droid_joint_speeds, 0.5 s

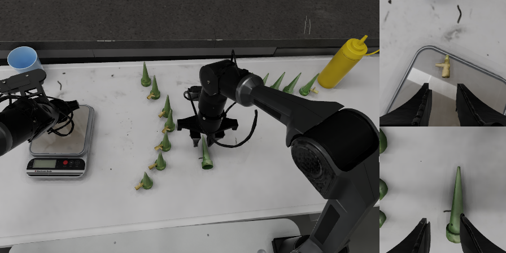R joints 27 113 -76 10 66 24, 282 -109 59, -18 6 -98, 0 -100 -7, 30. L joints -16 93 -46 37 25 -71, 364 265 78, 50 16 -85, 34 -94 2, 25. Camera 2 5 718, 44 -11 -89, -8 -99 9

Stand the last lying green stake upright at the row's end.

[0.00, -0.01, 0.01, -0.01, 0.00, 0.00, 0.69, 0.00, 0.00, 0.01, 0.04, -0.02, -0.04, 0.76]
